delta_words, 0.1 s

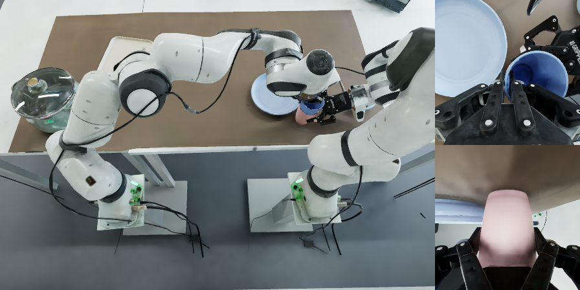R 358 874 524, -90 42 -8, 9 0 -100, 73. L 326 811 540, 20 94 28, 91 -7 -41, 8. Camera 930, 0 92 40, 100 0 0

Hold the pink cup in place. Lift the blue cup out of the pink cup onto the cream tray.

R close 40 L left 4 up 2 away 2 tipleft 1 close 8
